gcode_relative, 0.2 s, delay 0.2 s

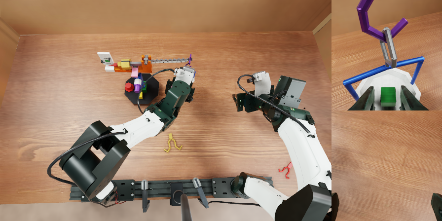R 342 -287 139, 64 16 -75, 24 -97 0, 92. L 409 -55 148, 85 -35 -39, -38 -92 0, 26. Camera 61 25 785, 32 0 -95, -2 -100 -1

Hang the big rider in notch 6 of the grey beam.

T1 G91 G1 X0.0 Y0.0 Z0.0 A0.0 B0.0 C0.0 S93.4
T2 G91 G1 X-11.4 Y5.5 Z3.4 A0.1 B0.2 C0.0 S26.7
